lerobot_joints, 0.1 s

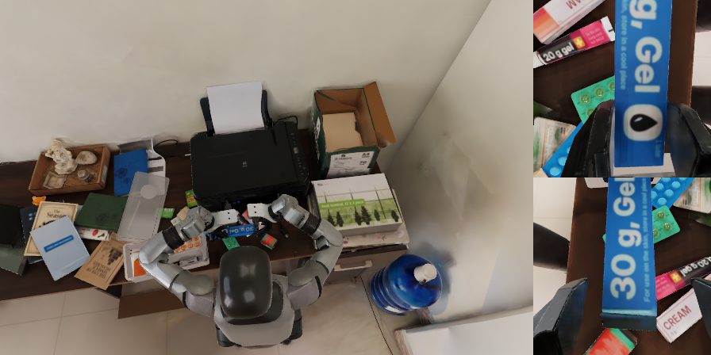R joints -63 -44 39 -12 28 52 63, 260 -3 136, -8 66 -74, 99 10 -1, 66. L joints -71 68 -47 -27 -38 67 -60, 243 88 132, 2 -41 -91, -99 -10 2, 28. Camera -158 -34 1131, 52 -3 -85, -6 -100 0
{"right_j1.pos": -63.5, "right_j2.pos": -44.0, "right_j3.pos": 39.1, "right_j4.pos": -12.4, "right_j5.pos": 28.4, "right_j6.pos": 52.3, "right_j7.pos": 63.4, "right_grip.pos": 81, "left_j1.pos": -71.4, "left_j2.pos": 67.9, "left_j3.pos": -47.3, "left_j4.pos": -27.0, "left_j5.pos": -38.4, "left_j6.pos": 67.1, "left_j7.pos": -59.7, "left_grip.pos": 34}

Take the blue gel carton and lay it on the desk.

{"right_j1.pos": -63.5, "right_j2.pos": -44.0, "right_j3.pos": 39.1, "right_j4.pos": -12.4, "right_j5.pos": 28.4, "right_j6.pos": 52.3, "right_j7.pos": 63.4, "right_grip.pos": 80, "left_j1.pos": -73.3, "left_j2.pos": 66.5, "left_j3.pos": -46.9, "left_j4.pos": -26.7, "left_j5.pos": -38.7, "left_j6.pos": 68.7, "left_j7.pos": -59.7, "left_grip.pos": 26}
